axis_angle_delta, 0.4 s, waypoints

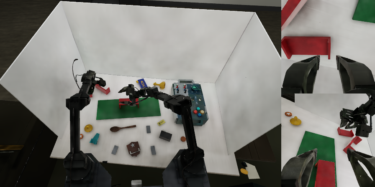R 441 95 153, 12 91 -40, 94 3 35, 65. L 558 351 63, -4 33 -94, -99 -16 -1, 32. Camera -167 -8 1059, 57 -4 -82, -6 -100 1

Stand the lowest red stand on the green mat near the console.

right gripper: 6.6
left position: -0.5 0.8 -2.8; rotation: 0.01 0.87 0.49 1.4; gripper: 3.2
